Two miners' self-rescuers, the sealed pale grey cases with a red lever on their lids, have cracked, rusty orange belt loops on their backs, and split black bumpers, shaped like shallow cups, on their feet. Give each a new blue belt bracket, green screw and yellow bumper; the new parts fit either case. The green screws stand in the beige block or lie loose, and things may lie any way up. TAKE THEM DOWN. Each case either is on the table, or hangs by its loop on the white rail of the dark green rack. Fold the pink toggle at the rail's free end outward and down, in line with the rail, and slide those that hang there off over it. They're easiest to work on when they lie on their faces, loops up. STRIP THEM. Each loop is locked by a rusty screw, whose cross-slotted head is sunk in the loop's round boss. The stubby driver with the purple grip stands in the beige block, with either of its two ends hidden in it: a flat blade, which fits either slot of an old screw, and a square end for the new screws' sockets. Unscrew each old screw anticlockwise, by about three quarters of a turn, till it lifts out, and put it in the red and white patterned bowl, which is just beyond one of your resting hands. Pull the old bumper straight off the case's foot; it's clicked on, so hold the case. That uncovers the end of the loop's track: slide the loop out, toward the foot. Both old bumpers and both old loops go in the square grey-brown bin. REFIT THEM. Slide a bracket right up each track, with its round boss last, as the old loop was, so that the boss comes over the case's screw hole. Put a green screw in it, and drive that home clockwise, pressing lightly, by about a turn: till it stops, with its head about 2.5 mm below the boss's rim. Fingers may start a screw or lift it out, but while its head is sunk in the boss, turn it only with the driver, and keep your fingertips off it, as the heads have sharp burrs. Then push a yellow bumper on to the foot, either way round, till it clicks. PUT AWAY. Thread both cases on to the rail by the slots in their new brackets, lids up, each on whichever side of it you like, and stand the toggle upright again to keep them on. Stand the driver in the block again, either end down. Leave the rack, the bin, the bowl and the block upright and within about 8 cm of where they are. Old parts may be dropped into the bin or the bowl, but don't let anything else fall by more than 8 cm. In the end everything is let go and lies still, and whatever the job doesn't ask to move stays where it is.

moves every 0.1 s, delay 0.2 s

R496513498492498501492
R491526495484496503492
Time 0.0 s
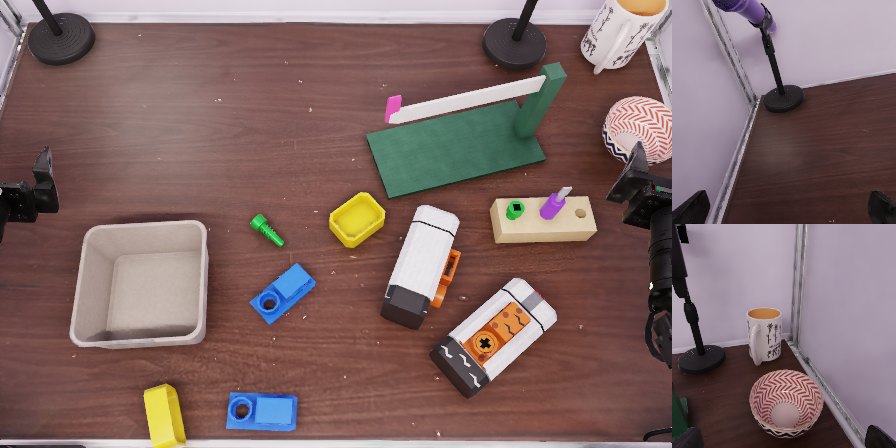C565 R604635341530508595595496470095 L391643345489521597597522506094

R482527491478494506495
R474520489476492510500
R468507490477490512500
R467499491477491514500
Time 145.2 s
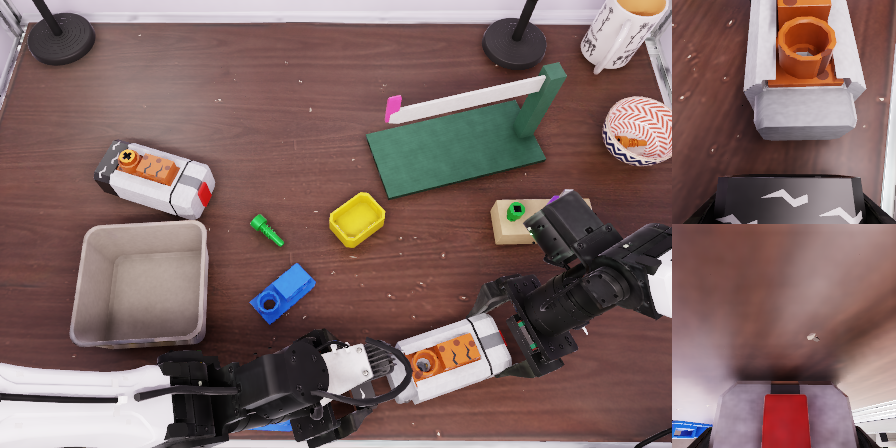C565 R546671288451585480538500407075 L506670277569569522530500405073

R496500503 L491500494
R496500502 L492500494
R497500502 L496500495
R497500502 L499500496
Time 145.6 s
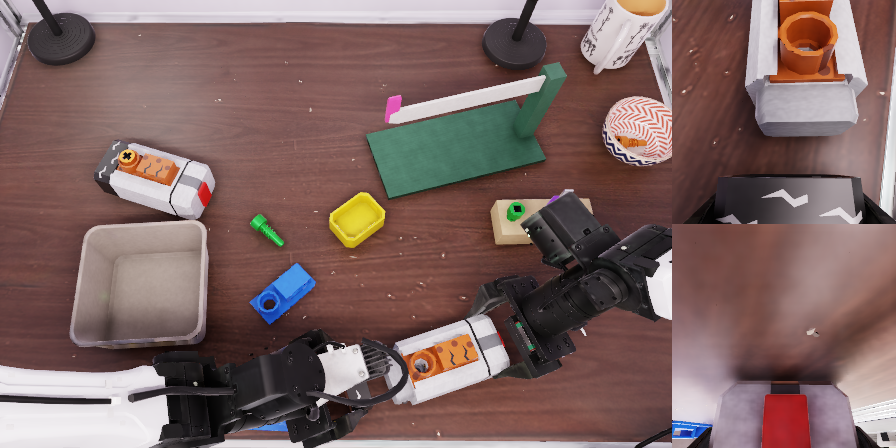C565 R546671288451585480537500407075 L504670277568570522530501405073

R499500502 L501499498
R499500502
R499500502
R499500502
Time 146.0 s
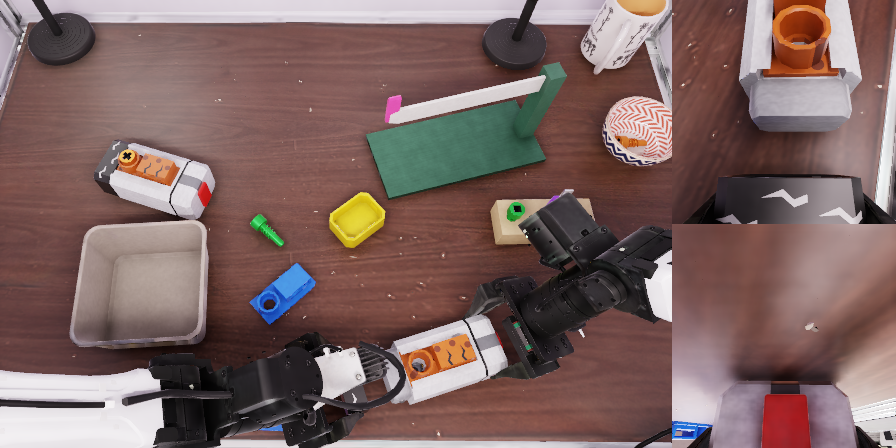C565 R545671288451585480536499407075 L503670276567571522530501405073

R499500502
R499500502
R499500502
R500500502
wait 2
L496498499499500502490
L491497498499500504490
L483488498499498506490
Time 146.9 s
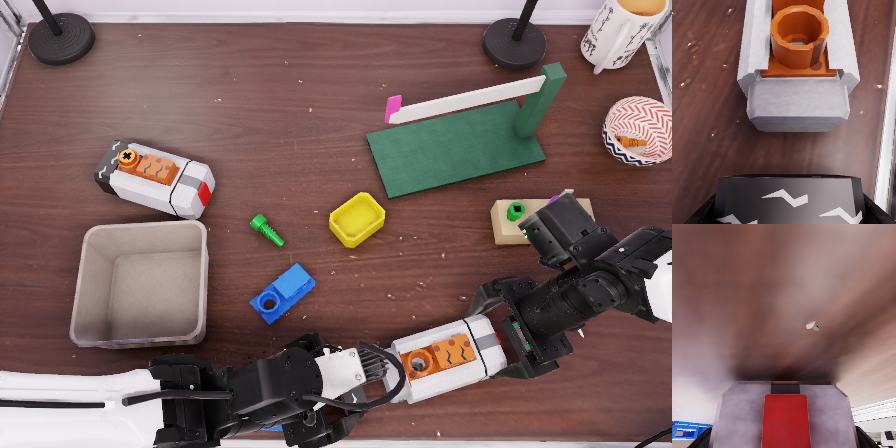C565 R545671288450585480536499407075 L503670276567571522530500405073

L478478499499497507490
L465467509501492509490
L454461520502486511490
L441457532504480513490
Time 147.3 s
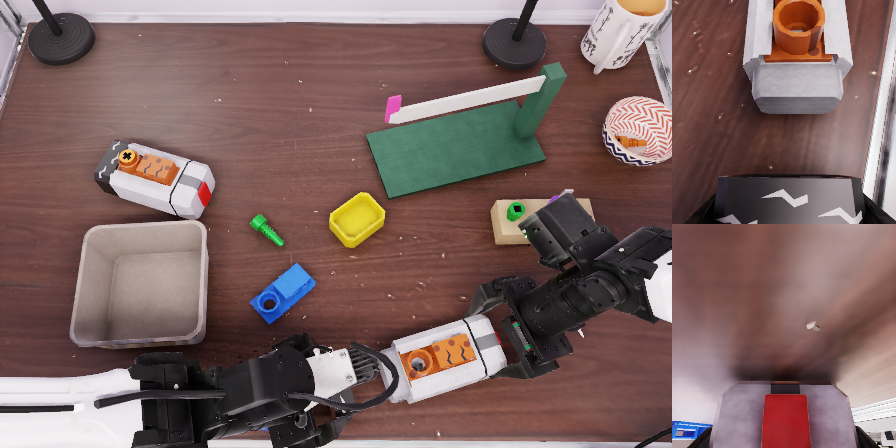C565 R545671288450585480536499407075 L497665274563575522531501405073

L432454541505476514490
L428454548506473514490
L427456548506473514490
L428467549507473513490
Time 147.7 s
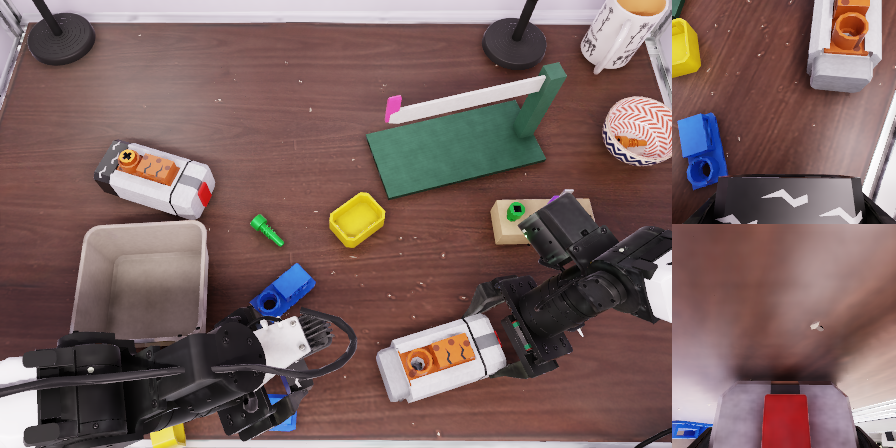C565 R545671289450585481536500407075 L480648283552578536548508413073

L428477549507474513490
L426491551506473513490
L427498553506473513490
L436507550505476511490
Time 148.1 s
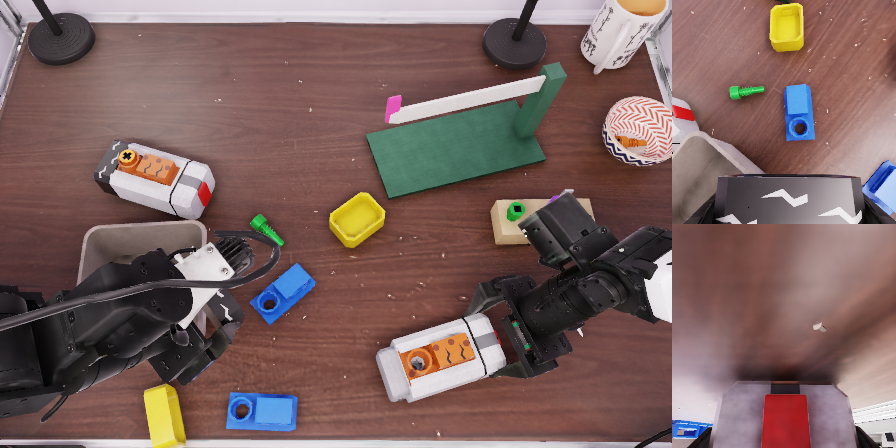C565 R545671289450585481536500407075 L459639297533579552569517429073

L445515545505480510490
L463527531504487507490
L479533523504493505490
L492534515503497503490
